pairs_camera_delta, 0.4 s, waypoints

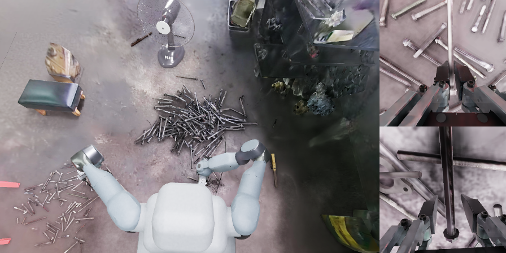R 93 359 1493, 1 36 93, -97 -21 9, 35. L -735 367 1460, -47 51 72, -65 -75 11, 8. Camera 1564, -1 -36 -93

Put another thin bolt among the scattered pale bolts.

R: position x=+0 y=+4 z=+11 rotation rx=+0.0 ry=-0.2 rz=-0.3 grip=+1 | L: position x=-12 y=+11 z=+46 rotation rx=-1.8 ry=+2.0 rz=+3.0 grip=-8
